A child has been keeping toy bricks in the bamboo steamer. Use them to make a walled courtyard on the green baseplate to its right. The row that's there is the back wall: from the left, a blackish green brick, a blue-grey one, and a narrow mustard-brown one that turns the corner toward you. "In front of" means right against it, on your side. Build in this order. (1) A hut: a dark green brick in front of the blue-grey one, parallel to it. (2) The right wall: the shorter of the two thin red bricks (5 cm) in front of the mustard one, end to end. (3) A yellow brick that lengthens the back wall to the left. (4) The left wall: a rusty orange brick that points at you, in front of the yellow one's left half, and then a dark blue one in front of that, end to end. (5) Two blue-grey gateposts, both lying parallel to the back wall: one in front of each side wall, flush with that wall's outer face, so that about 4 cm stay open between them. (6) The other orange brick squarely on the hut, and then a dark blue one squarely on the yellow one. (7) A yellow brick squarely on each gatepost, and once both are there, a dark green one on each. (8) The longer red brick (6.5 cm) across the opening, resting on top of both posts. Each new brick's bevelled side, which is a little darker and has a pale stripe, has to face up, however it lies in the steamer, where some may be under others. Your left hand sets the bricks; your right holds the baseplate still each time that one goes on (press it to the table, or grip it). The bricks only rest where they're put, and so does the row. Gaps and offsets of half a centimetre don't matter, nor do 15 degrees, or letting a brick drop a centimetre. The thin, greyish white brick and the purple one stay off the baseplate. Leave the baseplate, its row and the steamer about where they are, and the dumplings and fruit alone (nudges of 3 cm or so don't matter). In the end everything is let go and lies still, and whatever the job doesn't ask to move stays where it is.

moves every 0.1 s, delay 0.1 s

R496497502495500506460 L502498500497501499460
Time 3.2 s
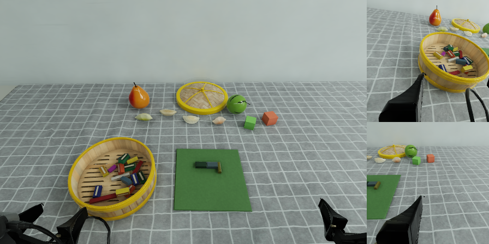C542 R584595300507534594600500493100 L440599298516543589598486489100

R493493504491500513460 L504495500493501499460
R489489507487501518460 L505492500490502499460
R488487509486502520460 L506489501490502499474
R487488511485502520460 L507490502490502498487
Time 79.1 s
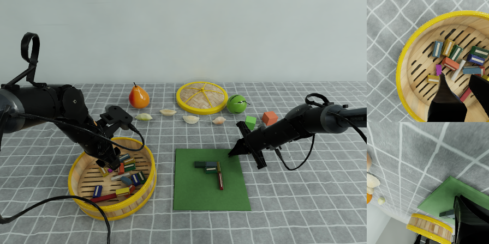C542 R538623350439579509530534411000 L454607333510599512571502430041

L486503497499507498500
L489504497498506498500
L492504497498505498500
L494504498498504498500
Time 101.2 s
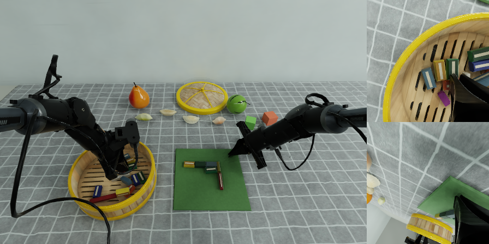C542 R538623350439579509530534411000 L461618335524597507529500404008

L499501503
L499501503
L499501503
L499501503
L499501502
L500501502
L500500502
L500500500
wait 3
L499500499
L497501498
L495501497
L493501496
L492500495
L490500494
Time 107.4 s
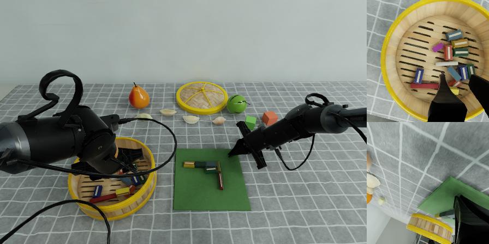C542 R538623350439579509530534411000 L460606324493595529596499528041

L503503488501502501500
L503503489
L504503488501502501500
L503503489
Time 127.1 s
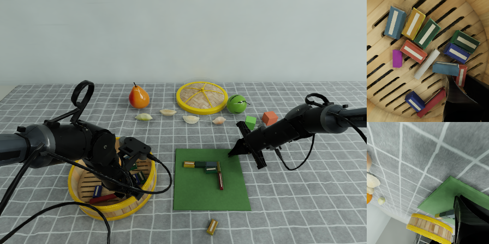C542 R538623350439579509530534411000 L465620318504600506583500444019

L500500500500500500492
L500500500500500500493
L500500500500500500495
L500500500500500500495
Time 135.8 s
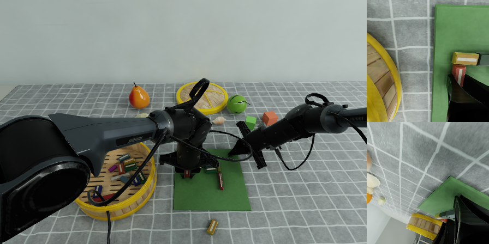C542 R538623350439579509530534411000 L504624334499600507600501499015

L500499500500500500511
L500499500500500500506
hold
hold
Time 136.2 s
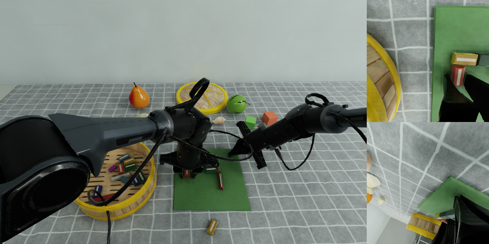C542 R538623350439579509530534411000 L504624334500600507600500499026

hold
R501502499
hold
L496487499
L493474498
L480459494500498500500
L468448491
L459458488500497500500
L454473485
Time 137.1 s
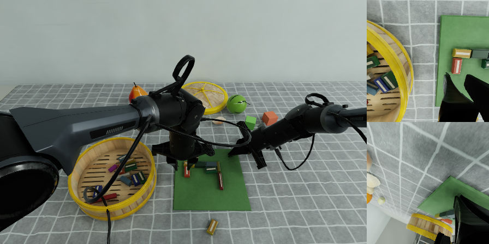C542 R538623350439579509530534411000 L499611334501600509600499500026

L453485484498498501500
L468493488
R501502499 L469495489
L464497487499499501500
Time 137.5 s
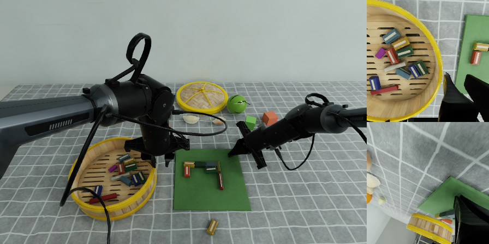C542 R538623350439579509530534411000 L486605331500600508600499503026

L458497485500499501500
L470498491
L471499492501499500500
L466501491
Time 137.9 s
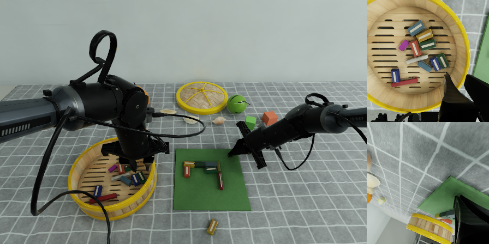C542 R538623350439579509530534411000 L474604327499600507600501504026

L459501488501499499500
L470501491
L471502491501499499500
L470504491
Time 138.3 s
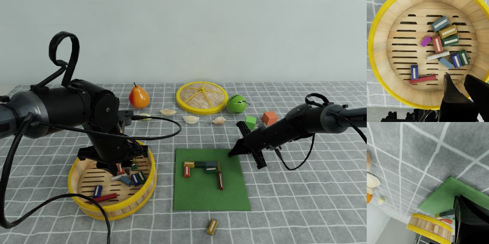C542 R538623350439579509530534411000 L463604324500600507600500506026

L467505490500499500500
L471505491
L478507492
L483508494
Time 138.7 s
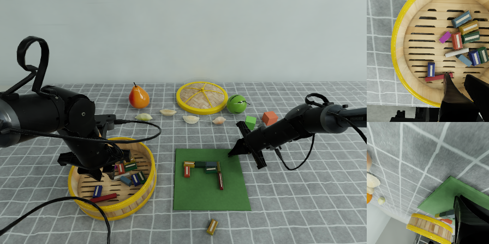C542 R538623350439579509530534411000 L453605321499600506600500507026

L486509495
L489508496501499499500
L491506496
L492506497
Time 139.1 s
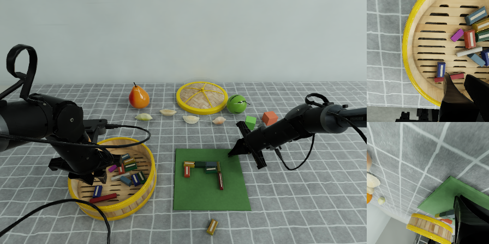C542 R538623350439579509530534411000 L449607320500600506600500507026

L492506497
L493506497
L494505496
L496503497
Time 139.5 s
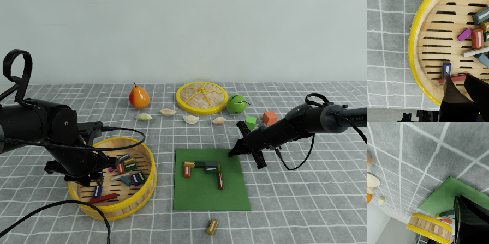C542 R538623350439579509530534411000 L446609320500600507600499508026

L498502497
L499501498
L499501498
L499501498
L500501498
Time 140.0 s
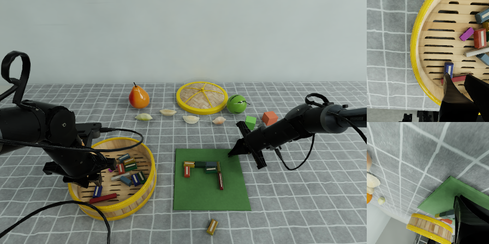C542 R538623350439579509530534411000 L446609319500600507600499508026

hold
hold
hold
hold
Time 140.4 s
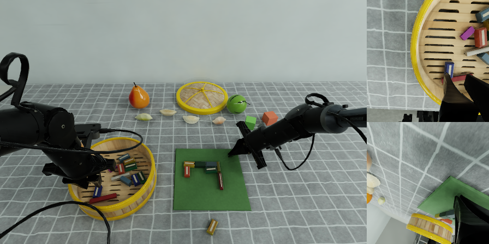C542 R538623350439579509530534411000 L446610319500600507600499508026

hold
L500508500
L499515501
L499516501501500501500
L500517501
L499516501
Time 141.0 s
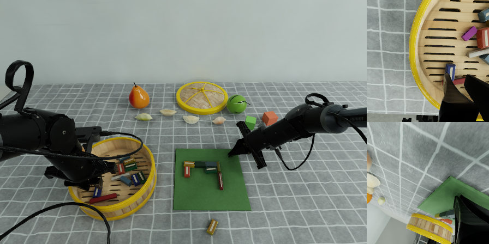C542 R538623350439579509530534411000 L446612319501600509600498508026

L499515501
L499513500
L499513500
L499513500
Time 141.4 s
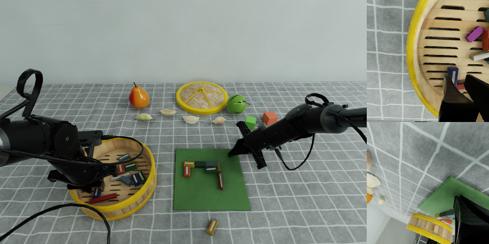C542 R538623350439579509530534411000 L446616320501600510600498509026

L499513500
L499511500
L499508500
L499506499
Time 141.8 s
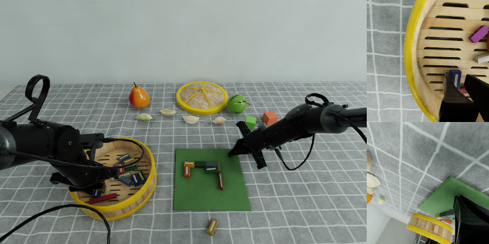C542 R538623350439579509530534411000 L446618320501600510600498509026

L499505499
L499505499
L499503499
hold
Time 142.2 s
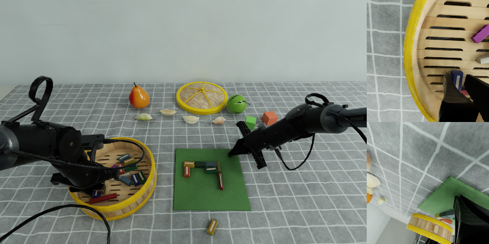C542 R538623350439579509530534411000 L445619320500600509600499509026

hold
hold
L500500500499500500495
L500500500500500500495
L500500500500500500490
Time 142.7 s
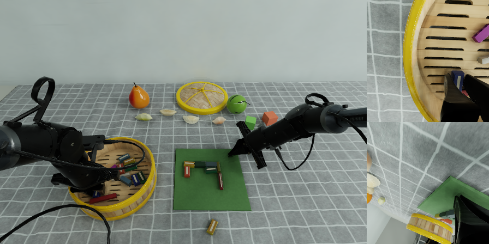C542 R538623350439579509530534411000 L445620320500600508600499508023

L500499500500500500490
R500502499 L500499500500500500491
L500499500500500500493
L500499500500500500495
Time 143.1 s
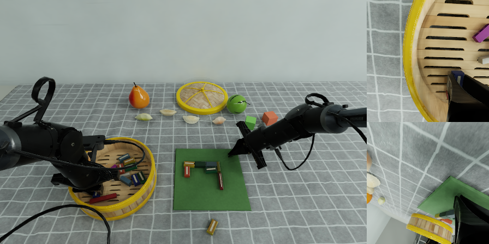C542 R538623350439579509530534411000 L445620320500600508600499508014

L500500500500500500495
L500500500500500500505
hold
hold
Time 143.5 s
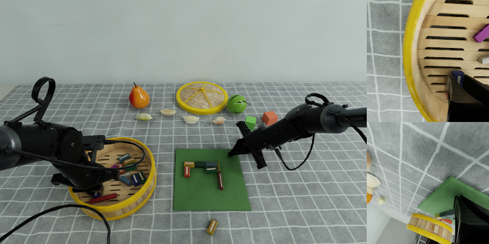C542 R538623350439579509530534411000 L445620320500600508600499508015

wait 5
L503484500
L505469500
L519454503500501500500
L532447505500502499500
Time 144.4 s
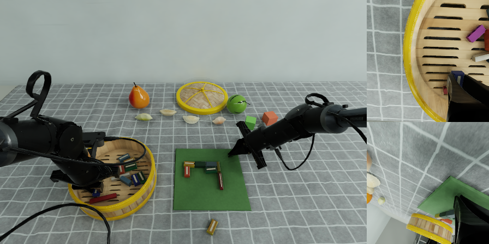C542 R538623350439579509530534411000 L447615320500600508600500508015

L540459506
L542474505500501500500
L542485505500501500500
L530493504
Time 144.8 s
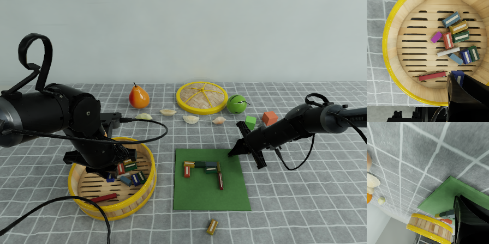C542 R538623350439579509530534411000 L460603322501600508600499505015

L531497504
L534498505499500501500
L541499506499501501500
L531499505
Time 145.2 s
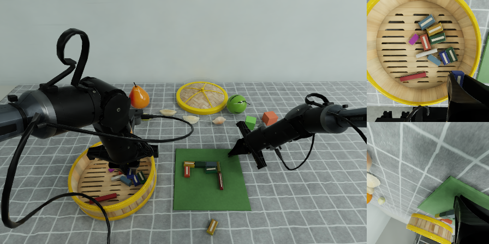C542 R538623350439579509530534411000 L472602324501600508600499503015

L531502505
L534504506500501500500
L540506507
L531505505
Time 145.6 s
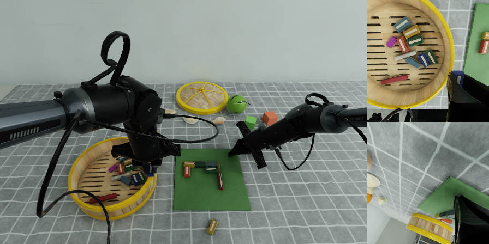C542 R538623350439579509530534411000 L483603325501600507600499502015

L528511504500501501500
L528516505
L529519505
L526517505500501500500
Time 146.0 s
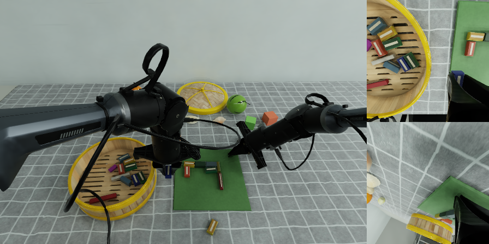C542 R538623350439579509530534411000 L493608326499600507600501500015

L521515505
L518513506
L515511506
L513509505
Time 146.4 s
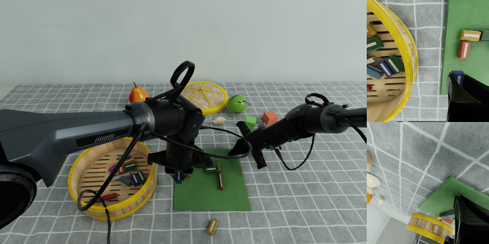C542 R538623350439579509530534411000 L499614326498600505600502499015

L511507505
L510506505
L510505505
L510505505502501498500
